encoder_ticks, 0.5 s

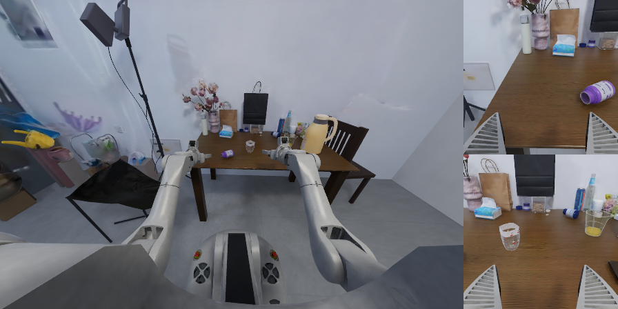R joints -66 -1 1 -103 0 -54 0, 522 -247 156, 92 -2 -39, -2 -100 1, 119. L joints 67 1 0 -101 0 55 0, 516 234 130, 90 1 -44, 0 -100 -2, 119. Base. Camera -239 26 575, 86 0 -50, 0 -100 0
1291,2041,2059,879,2049,1437,2044,119,2807,2060,2054,896,2049,2672,2049,119,0,0,2048

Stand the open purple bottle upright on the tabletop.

1291,2041,2059,878,2049,1437,2044,120,2807,2060,2054,896,2049,2672,2049,119,17,1,2020
